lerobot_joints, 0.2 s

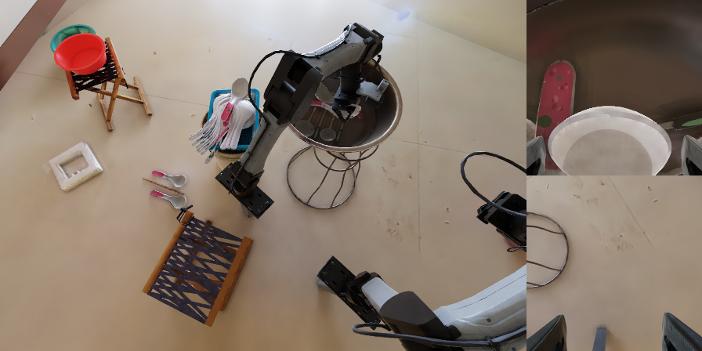R joints -13 77 97 -85 -5 -13, 270 -277 668, 44 -1 -90, 1 -100 2, 59. L joints -4 122 112 -78 21 69, 415 140 493, 0 -35 -94, -96 -26 10, 85. Camera -133 11 1169, 25 24 -94, 69 -72 0
{"right_j1.pos": -13.1, "right_j2.pos": 77.0, "right_j3.pos": 97.4, "right_j4.pos": -84.8, "right_j5.pos": -5.0, "right_j6.pos": -12.5, "right_grip.pos": 60, "left_j1.pos": -4.2, "left_j2.pos": 122.3, "left_j3.pos": 112.0, "left_j4.pos": -77.8, "left_j5.pos": 20.7, "left_j6.pos": 69.1, "left_grip.pos": 86}

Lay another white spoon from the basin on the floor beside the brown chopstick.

{"right_j1.pos": -13.1, "right_j2.pos": 77.0, "right_j3.pos": 97.4, "right_j4.pos": -84.8, "right_j5.pos": -5.0, "right_j6.pos": -12.5, "right_grip.pos": 61, "left_j1.pos": -4.2, "left_j2.pos": 122.6, "left_j3.pos": 111.9, "left_j4.pos": -77.9, "left_j5.pos": 20.1, "left_j6.pos": 68.8, "left_grip.pos": 85}
